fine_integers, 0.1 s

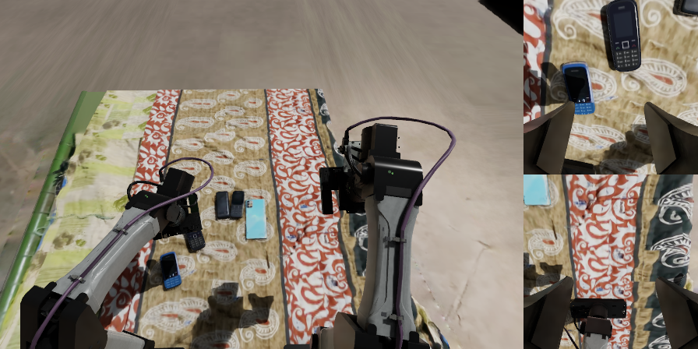R 276 -272 323, 48 0 -88, 2 -100 1, 87. L 309 158 156, 42 14 -90, 24 -97 -4, 74. Camera -59 -61 881, 62 -2 -79, -2 -100 1
27571,-27232,32329,30383,266,7838,8700,30937,15758,15611,-29495,-3428,-6830,7384

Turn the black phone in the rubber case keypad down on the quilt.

27571,-27232,32330,30383,266,7838,8700,33149,14261,11279,-28637,-5872,-7540,7356
